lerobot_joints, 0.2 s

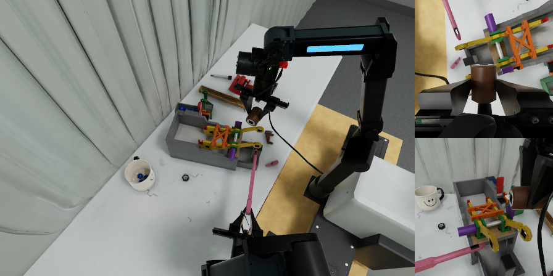R joints 24 113 106 -79 -11 115, 337 -52 231, -6 23 -97, 100 3 -5, 38. L joints 37 108 38 -73 69 -38, 204 212 167, 35 -91 -23, -92 -37 8, 14. Camera 192 420 874, 30 -42 -86, -83 -56 -1
{"right_j1.pos": 24.0, "right_j2.pos": 113.0, "right_j3.pos": 105.7, "right_j4.pos": -78.7, "right_j5.pos": -11.5, "right_j6.pos": 114.7, "right_grip.pos": 45, "left_j1.pos": 37.3, "left_j2.pos": 108.1, "left_j3.pos": 37.8, "left_j4.pos": -72.8, "left_j5.pos": 68.6, "left_j6.pos": -37.9, "left_grip.pos": 17}

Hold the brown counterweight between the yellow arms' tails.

{"right_j1.pos": 28.6, "right_j2.pos": 113.1, "right_j3.pos": 103.8, "right_j4.pos": -80.5, "right_j5.pos": -13.1, "right_j6.pos": 102.9, "right_grip.pos": 0, "left_j1.pos": 37.3, "left_j2.pos": 108.1, "left_j3.pos": 37.8, "left_j4.pos": -72.8, "left_j5.pos": 68.6, "left_j6.pos": -37.9, "left_grip.pos": 0}
